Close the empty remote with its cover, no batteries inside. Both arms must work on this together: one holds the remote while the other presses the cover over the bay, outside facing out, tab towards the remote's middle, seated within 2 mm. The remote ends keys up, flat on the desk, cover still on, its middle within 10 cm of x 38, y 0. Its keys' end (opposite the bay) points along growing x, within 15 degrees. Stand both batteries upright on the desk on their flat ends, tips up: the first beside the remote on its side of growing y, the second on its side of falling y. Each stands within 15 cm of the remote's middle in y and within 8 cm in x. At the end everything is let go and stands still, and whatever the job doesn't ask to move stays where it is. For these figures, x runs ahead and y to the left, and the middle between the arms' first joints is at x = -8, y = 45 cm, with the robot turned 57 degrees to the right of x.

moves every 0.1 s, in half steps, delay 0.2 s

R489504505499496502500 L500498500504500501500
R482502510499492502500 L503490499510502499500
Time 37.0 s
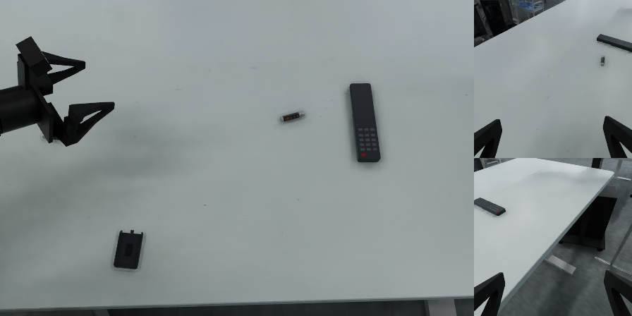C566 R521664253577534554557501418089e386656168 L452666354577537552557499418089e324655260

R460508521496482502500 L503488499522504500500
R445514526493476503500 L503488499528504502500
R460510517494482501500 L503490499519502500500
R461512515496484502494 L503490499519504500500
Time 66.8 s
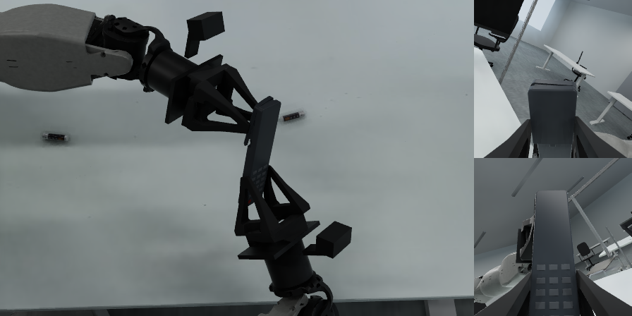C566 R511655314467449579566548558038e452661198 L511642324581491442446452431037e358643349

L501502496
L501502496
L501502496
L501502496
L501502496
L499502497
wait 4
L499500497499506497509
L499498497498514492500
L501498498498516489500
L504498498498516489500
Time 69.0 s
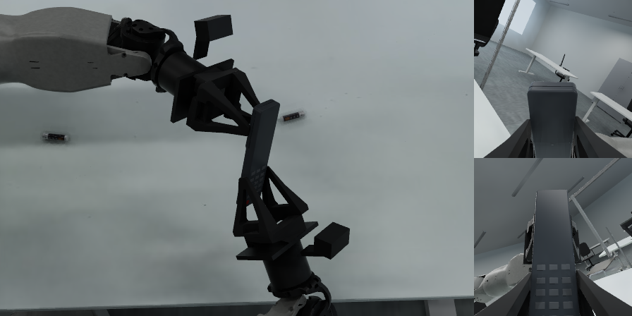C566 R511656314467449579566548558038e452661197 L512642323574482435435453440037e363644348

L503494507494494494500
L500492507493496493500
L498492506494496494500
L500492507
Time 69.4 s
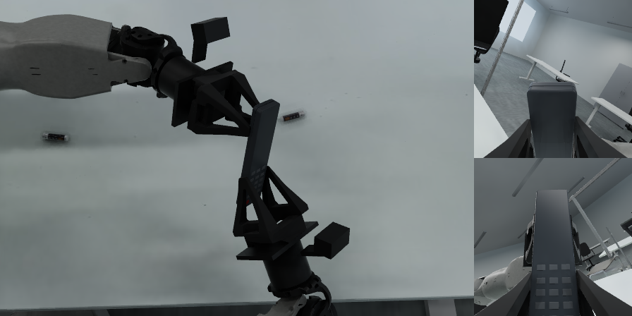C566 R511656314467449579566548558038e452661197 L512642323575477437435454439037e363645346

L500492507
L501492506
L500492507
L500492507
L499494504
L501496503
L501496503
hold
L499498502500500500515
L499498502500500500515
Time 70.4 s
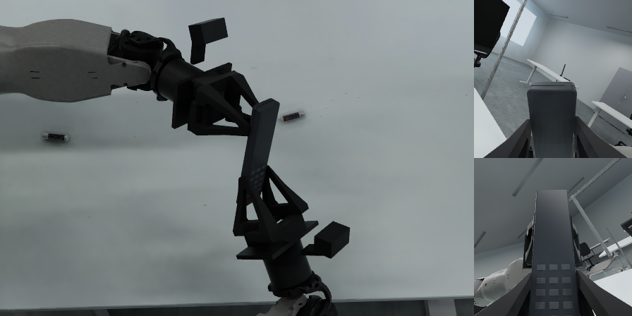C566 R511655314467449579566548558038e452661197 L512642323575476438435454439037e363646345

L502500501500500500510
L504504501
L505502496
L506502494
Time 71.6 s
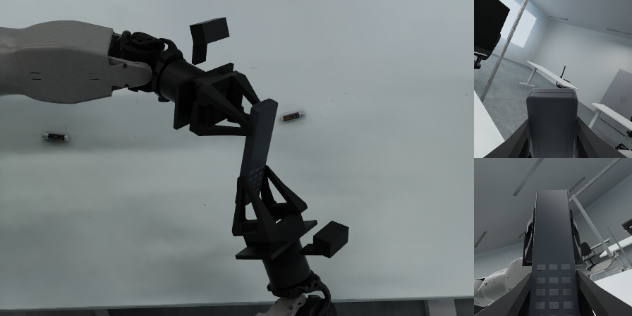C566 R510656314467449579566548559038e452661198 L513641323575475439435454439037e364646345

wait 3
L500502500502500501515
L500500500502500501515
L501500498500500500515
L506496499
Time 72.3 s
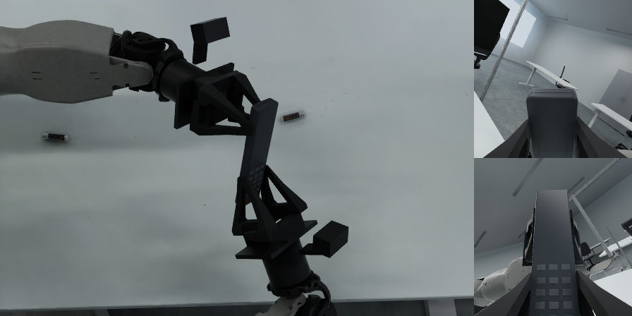C566 R511656314467449580566548558038e452661198 L512641322575476438435454439047e364646345

L507496500
L507496500
L504496501500498500495
L503496502500498500495
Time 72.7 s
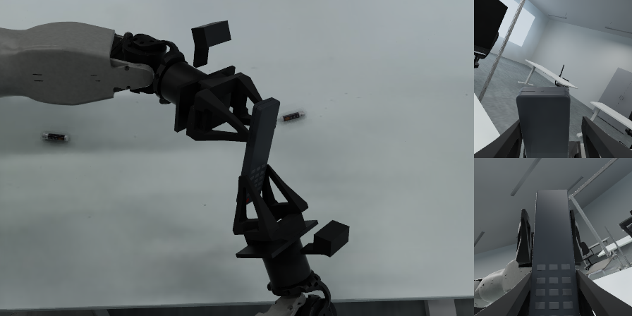C566 R511656314467449580566548558038e452661198 L513641321574475438434454440051e364646344

L502498504
L502500504
L502500504
L502498504
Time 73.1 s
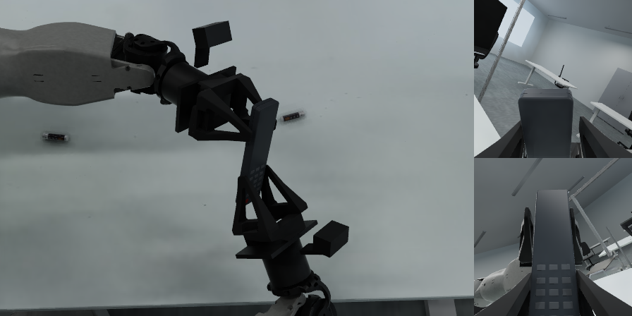C566 R510656314467449579566548558038e452661198 L513641321574475438435454440047e364647344

L501500503500500500460
L502498501500500500460
L500498500500500500463
L500498500500500500463
L500500500500500500463
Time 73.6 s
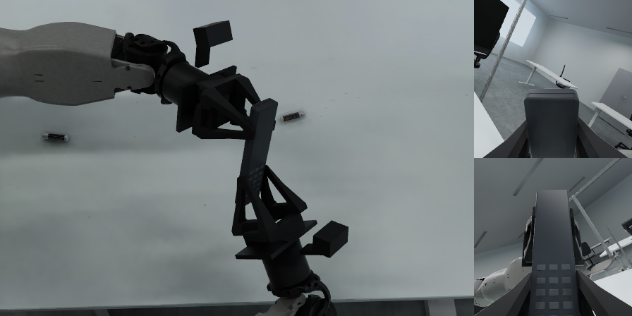C566 R510656314467449579566547559038e452661198 L513641321575475439435454439038e365647344

hold
R502500501500500500531
R502500501500500500531
R500500500500500500529
R498498499503500499509
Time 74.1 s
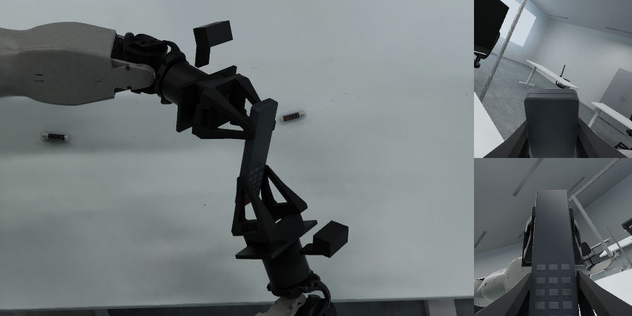C566 R510656314467449579566548558063e452661198 L513641321575475439435454439038e364646344

R519498479 L489504509506498499490
R536498459 L478506519512496496490
R552494446 L461512530523492494490
R560494439 L450516539533488490490
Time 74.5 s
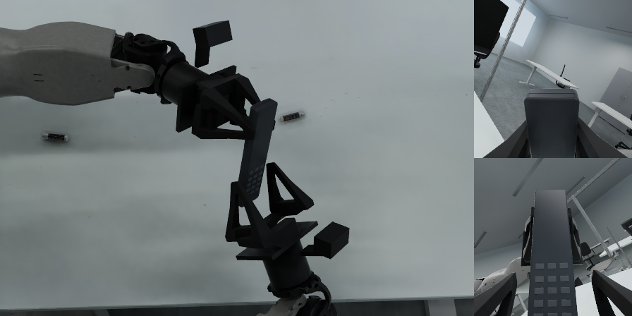C566 R513656311467448579565548559067e454660196 L511641323575477438435459436038e361645346

R536496464498500499500 L456520531537488491490
R508498491498498499500 L466518523537488491490
R491498511497494501500 L473510516535488490490
R482496520497490501500 L475506510534490489490
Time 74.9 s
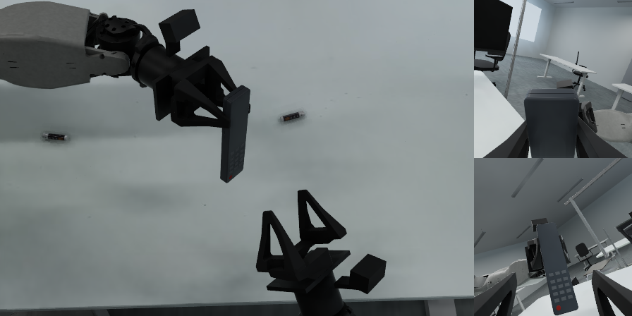C566 R521655304468449580567548557067e457659193 L504644328579487440438478424038e354642351

R481492526497488501500 L476506511535490490490
R481492528494488501500 L476508515537488488490e462488506
R477490535493486500500e523490508 L474508514537488488490e462490504
R472492539493484500500e526490512 L473512511534488489490
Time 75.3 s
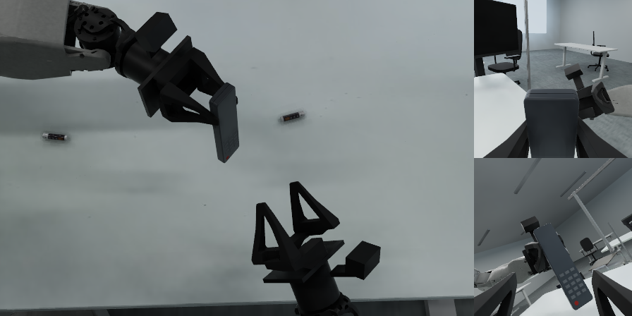C566 R516655309462452579561551561067e459658195 L500644332583496444445508417038e347638354

R474490540491482499500 L472512506535490490490
R481488536493482500500 L473510511535488490490
R479488539491482499500 L474508514535488490490
R472490542491482499500 L474508514535488490490
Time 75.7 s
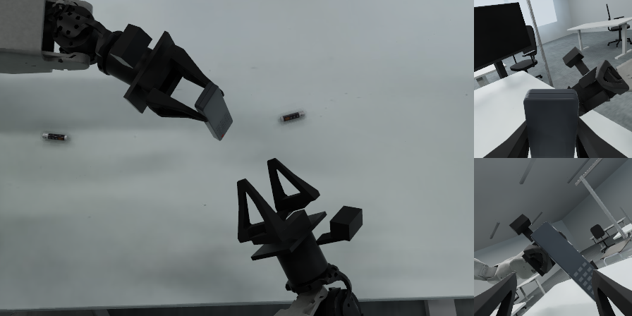C566 R511654316454455577554554564067e463657198 L497647333587502450452530417038e341636355

R471490541492482502500 L473508511535490490490
R471490541492482502500 L473508511534490489490
R470490542493482500500 L475508512535490487490
R472488542493482500500 L475508512537488488490
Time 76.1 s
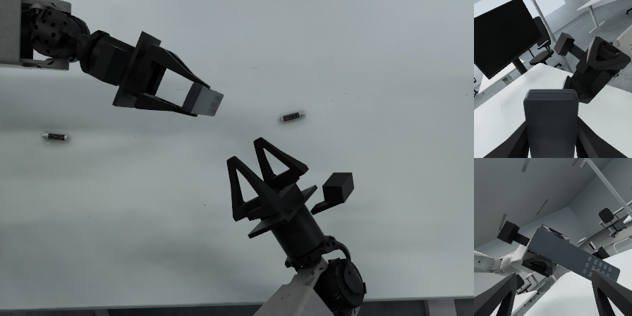C566 R505653324444461573545560566067e467654203 L492648337591508460463556426038e334632356

R474488543493482500500 L473508511535488490490
R472488542493482500500 L473508511534488491490
R472488542492482502500 L475510512535488490490e468494491
R472486542492482502500e529476536 L475510512535488490490e469496489
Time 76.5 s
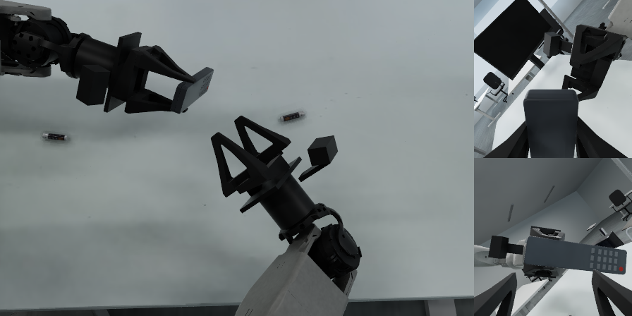C566 R500652332436465568536565567067e471651210 L488649340595509470474577441038e328629356

R471488543493482500500e531474537 L475512510534488489490
R475486541493482500500 L473512504533490490490
R481484540493482500500 L475512510534490491490
R475484541493482500500 L475510512535488490490
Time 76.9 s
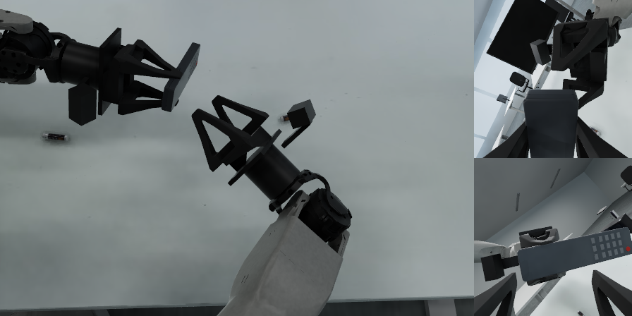C566 R494651340428469562527569567067e475647217 L483651342598508480484591461038e323628355

R470488545492482502500 L475508512535488490490
R469486544492482502500 L475508510535490490490
R470490542493482500500e524466547 L475510510535490490490
R472486539493484500500e525464545 L475510512535488490490
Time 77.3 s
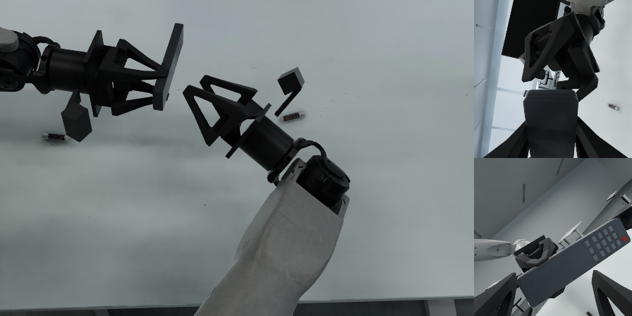C566 R489651347422472556520573565067e478643225 L480652345599505488493598482038e320626355

R477486535494486501500 L475510510534488489490
R479484529497488501500 L475508510534488489490
R471494526497492501500 L475508510535488490490
R463500523497492501500 L475510512535488490490
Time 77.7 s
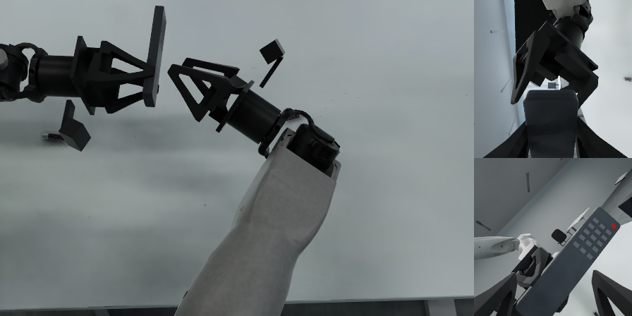C566 R484649353417474549513576564067e480639233 L476653347600499497501600507038e316625355

R463504516e503494509 L475510512537490488490
R463508512e504496501 L477510513535490490490
R484500506 L485510509520492494490
R496496502 L484506506520492494490e491506489
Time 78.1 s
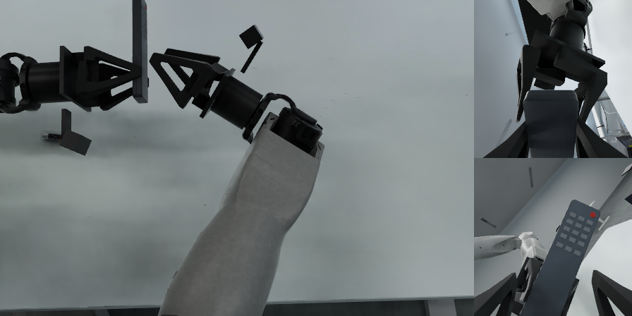C566 R475651357415474546510578562067e479637236 L471654350599491504507594534038e314624353

R489500502 L483504508525492490490
R486500503 L485504505522494493490
R487500501e508496496 L487510506517494497490
R490504501e511496495 L487506506519494493490
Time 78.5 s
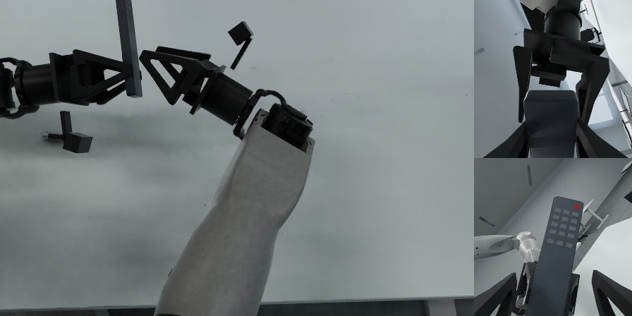C566 R474650358415475546511577562067e479637236 L469654352599486507509588546038e313625352

R488506500 L484506506522494493490
L488506504515496495490
R500496500 L491506503512496496490
R497498501 L489504502513496494490
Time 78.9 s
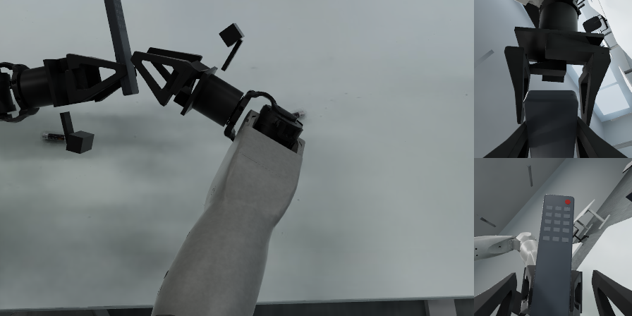C566 R471651358415474546510578562067e480637236 L466655353598481509510581558038e312625352

R500500500 L493502500509496497490
Re508496498 L497504498
Re508496498
hold
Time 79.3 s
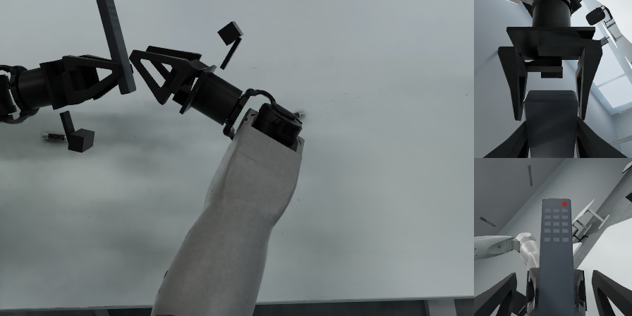C566 R471651358415473546510577563067e480637235 L465656354597479510510577562038e312625351

R506498499
hold
hold
hold
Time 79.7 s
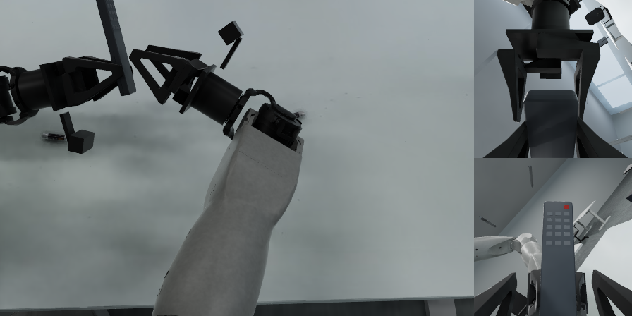C566 R471651358415474546510577563067e480637235 L465656353597479510511577563038e312625351

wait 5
R487498508497500501500
R477494516
R466488523
R462484528
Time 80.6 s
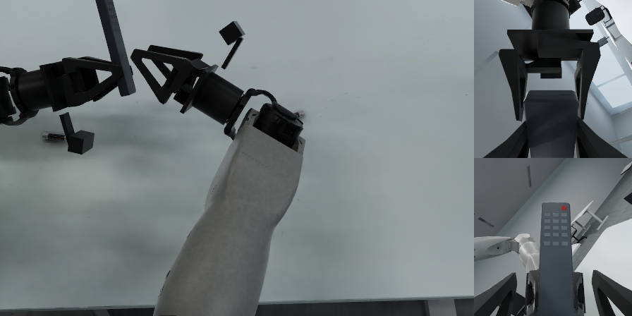C566 R471651359415475547512577562067e480637236 L465656353597479510511577563038e312625351

R461484527
R465490520499498502496
R474494514e500496507
R479496510e502496504
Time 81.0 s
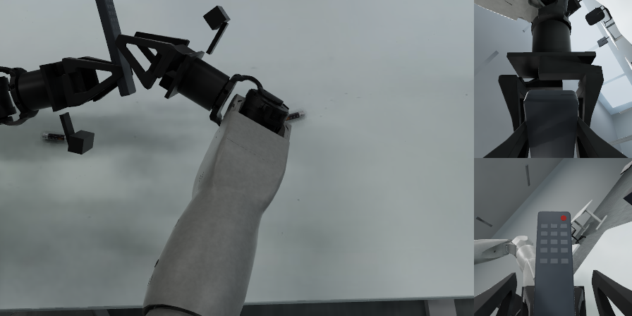C566 R465648364415476546512577562066e479637238 L465656353597479510511577563038e312625351

R481500507
R491494506
R488494507
R485496505
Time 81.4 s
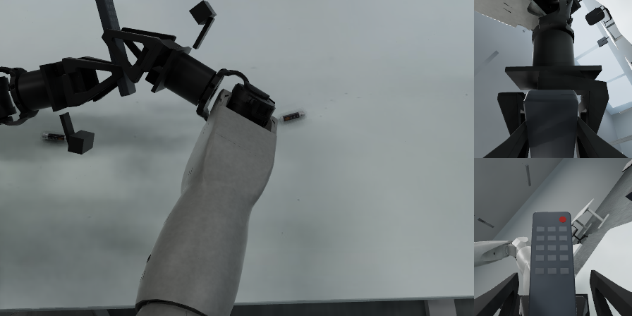C566 R461648365415476546511578561064e478637239 L465656353597479510511577563038e312625351

R485496505
R488496504501498503495
R492500502501498503495
R493500503
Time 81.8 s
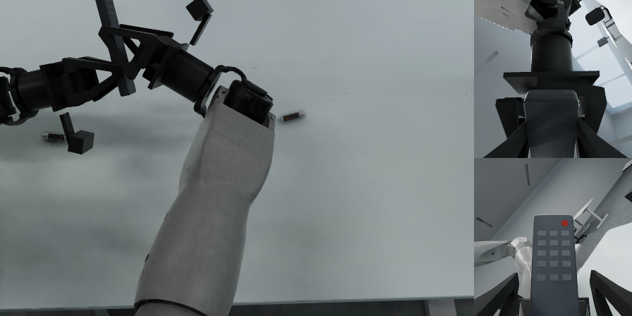C566 R460647366415476546511578561060e478637239 L465656353597479510511577563038e312625351

R496500502
hold
R496498499e504498498
R496498499499500502460e507496497
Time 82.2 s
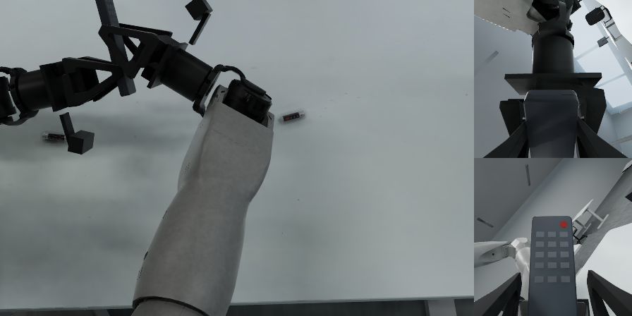C566 R460648366415475546510578562059e478637239 L465656353597479510511577563038e312625351

R498502499498500499460
R504496501500502500460
R504498501500502500463
R504500501500500500463
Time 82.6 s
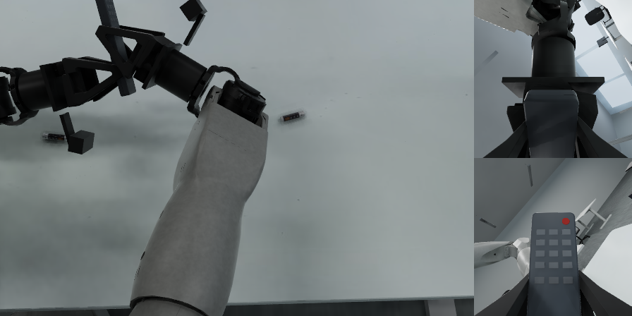C566 R458648366415474545509578561038e478637239 L465656353597479510510577563038e312625351

R504500501498500499463
hold
hold
hold
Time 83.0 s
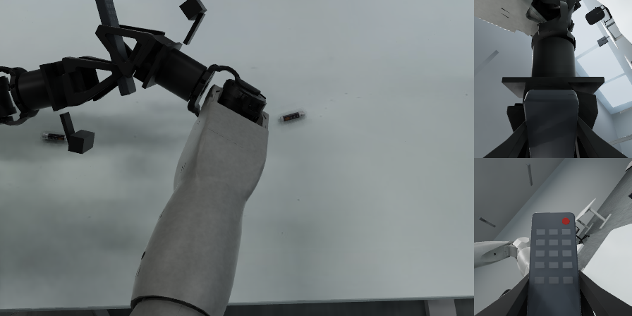C566 R458647366414475545509578562038e478636239 L465655354597478510511577563038e312625351

hold
L498502499500502500525
L498500499500502500525
L500500500500500500523
L499500502500500500506
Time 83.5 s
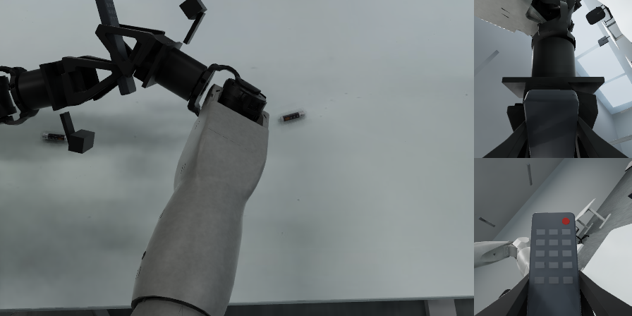C566 R459648366415476546511578561038e479636239 L465655353597478510511577563056e312625351

R493498500 L490502501
R494500501 L479504498
R501506498499502494490 L457512496
R507512497498506489490 L442514498497498501500
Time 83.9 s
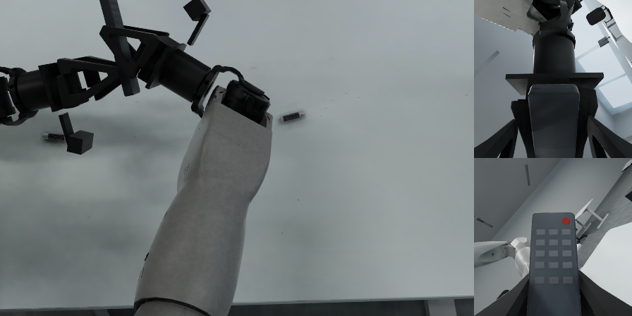C566 R459648366415476546511579561038e479636238 L464656353597479509511577563061e310624351

R519526493494510477490 L440518496488498504500
R532538488490514467490 L446520495480498506500
R542544484491518463490 L458516494471496507500
R540542483491518463490 L469516496464494507500
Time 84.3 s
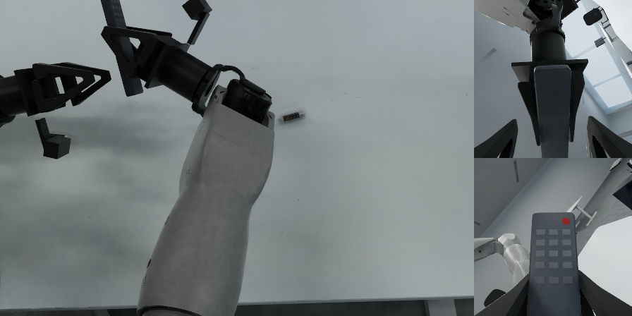C566 R463653366416493554529578555038e483636233 L452659353597481514508583555061e304619351

R536540485490516465490 L473514497461494508500
R532542485490514465490 L473514497461494508500
R532542485490516465490 L473514494461494508496
R530542484490516465490 L474516495460494510500
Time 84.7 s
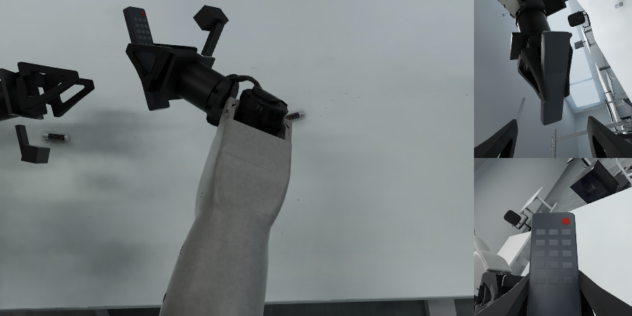C566 R470659365423515562552572547038e487636226 L448662353597490521502594534061e300615350

R531544482490516465490e521496461 L474516495460496510495
R533544483490514465490e519494464 L473514497461496508500
R533542483490514465490 L473514497461494508500e478480493
R535538487491516463490 L473516494460494510500
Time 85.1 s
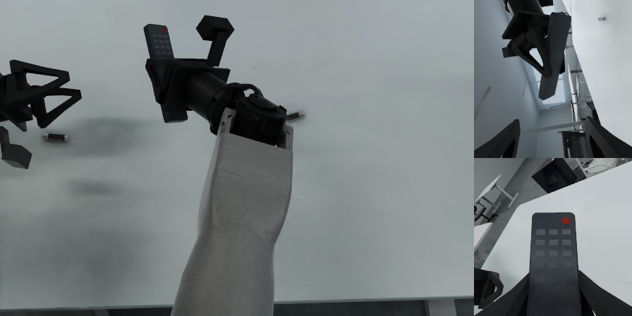C566 R476668362437537569573559534038e490636219 L443664353596502527496600507056e296611349

R532534488490516465490 L472518491460494510500
R532540485488516463490 L471518493460494510500
R530544484488514463490 L474516495461494508500
R527544484490514465490 L474514495461494508500
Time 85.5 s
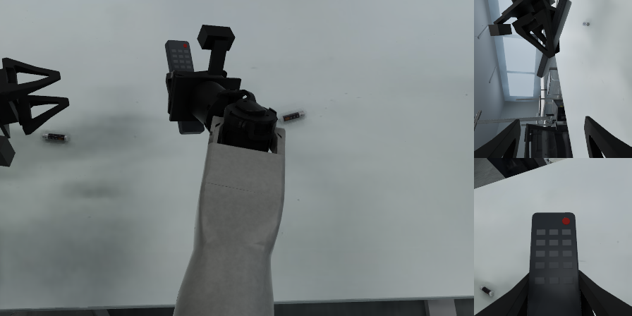C566 R485674361459556572590539521038e492636215 L438668352594515529491597478056e292607349

R527544484489516466490 L473516494460496510494
R527544484489516466490e499502490 L473516494460496510494
R524546485489514466490e502500494 L473516494461494508500
R525546488490512467490 L474516492461494508500
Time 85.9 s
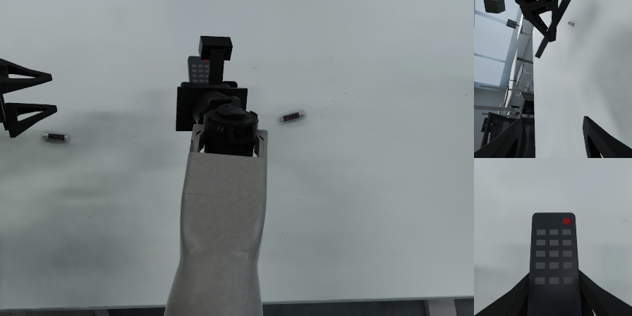C566 R492682359483568571598517507038e491637212 L433670352592528527488587452050e290601351

R522548495495508478490 L472518491460494510500e507450533
R511558498498504489490 L473516494460496510500e515440546
R498564499 L476512496463496509500
R489564498 L477510499464496507500
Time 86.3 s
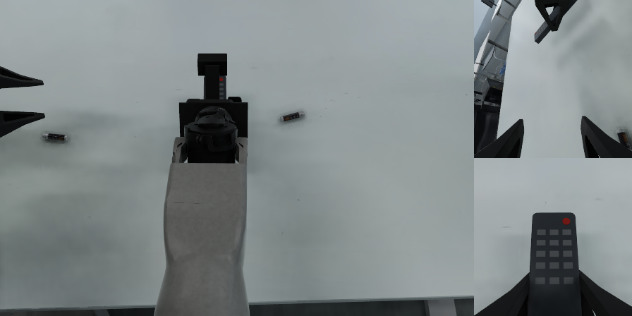C566 R497691357500573568600501500038e490638212 L428674351589541522486568428050e290593355

R490542501 L471518490460496510495e540426560
R494524501 L467524488459496511495e563408580
R496510502 L471518493457496510495e600386602
R493508503 L474512500456494509500e615382602
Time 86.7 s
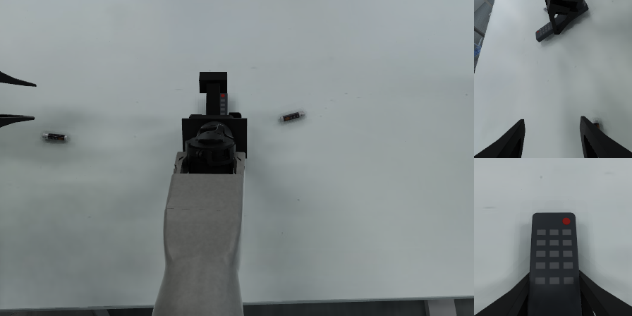C566 R496701356500574567600501500038e488639213 L423677350585550513487546412045e296580365

R494506501 L474510507450492510500e607390585
R496504502 L473508511447490511500e592402568
R496502502 L468524505446490512500e554438538
R497502501e508494503 L476528511453492512500e517476511
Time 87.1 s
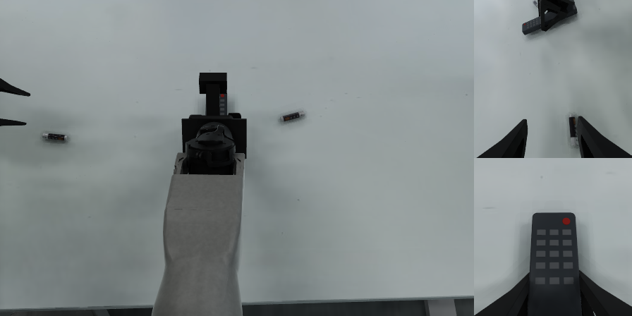C566 R496701356500574568600501500038e488639213 L420678348584555504488525404043e305570373

R497504501e508492503 L505526518478494505500
R497504501 L522524510492498497500
R501502498 L518530502494496498500e444582451
L505536496493496500500
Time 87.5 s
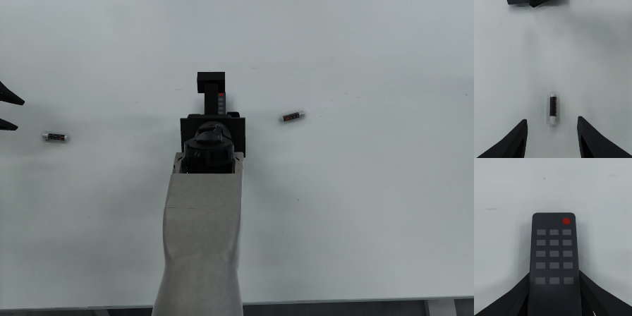C566 R496701357499573568600500501038e489639214 L419682350581559494490504401043e306569374

L512522503
L521504512
L513508506e498522492
L509512504e498522492
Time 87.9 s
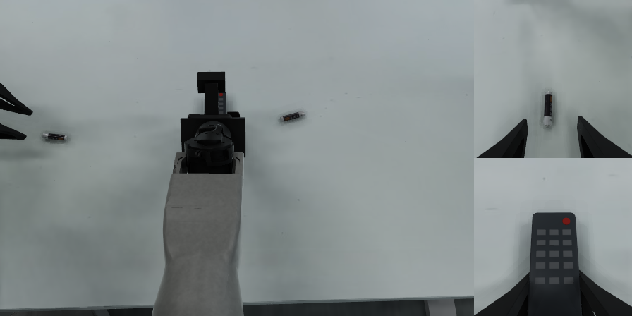C566 R496701357499573568600500501038e489638214 L419689348580559493492500400043e299580367

L514510507
L519506508
L509506504
L503504502
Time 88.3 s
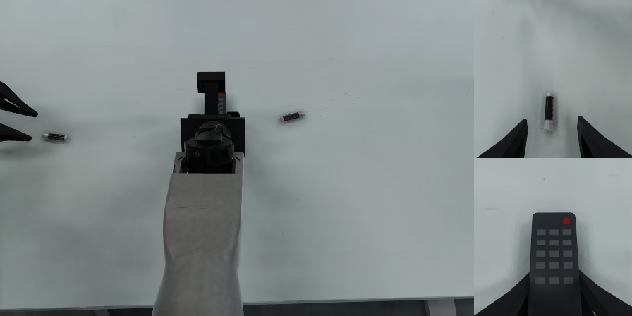C566 R496701357499574568600500501038e489638214 L420691349580559494492501400043e298584365

hold
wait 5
R497500501500500500525 L512512500499502502495
R500500500500500500525 L524526499499504502495
R500500500500500500523 L537534503499502497495
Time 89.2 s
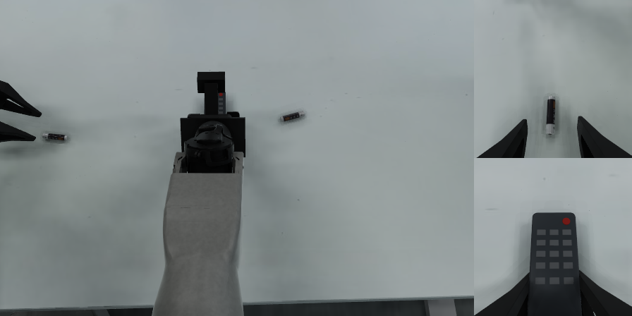C566 R496701357500573568600500501047e489638214 L421693349580560492490500400040e297591362

R500498500500500500506 L539536499499502497500
R501490496 L529528500
R500480493 L519516503
R502460482 L508510503
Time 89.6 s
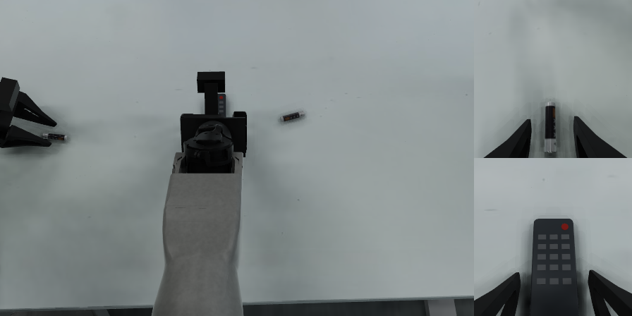C566 R495701357499573568600500501061e490638212 L427700349580560491489500401037e297600358

R508446474 L503510502
R515434467 L503506499498500499495
R518434459 L502504497498500499495
R514458471 L499504497500500500490
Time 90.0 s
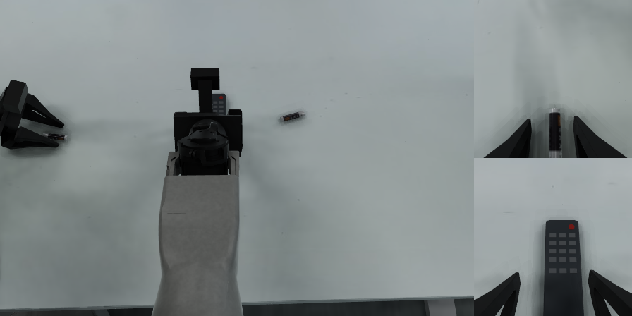C566 R494692353498573568600501501061e492637208 L428701349580559491489500401035e297603356

R521466464e530476462 L498502496500500500490
R529468449e535470451 L498502496499500502490
R530466448 L498504496499500502490
R550466446 L498502496500500500490
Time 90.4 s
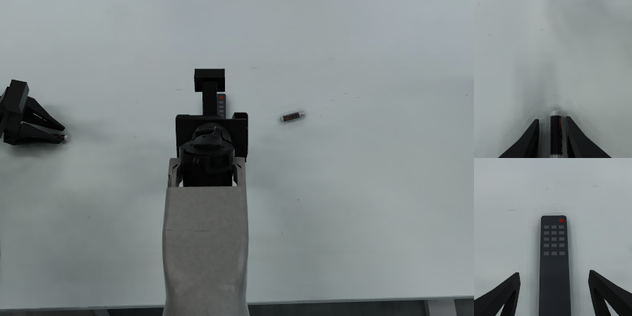C566 R494686345497574568600502502061e496634201 L428701350580559491489501401021e297604356

R549472441 L498502496500500500492
R542474432 L499500497500500500494
R532484454 L501500498500500500495
R535482454499502497505e524466456 L500500500500500500495
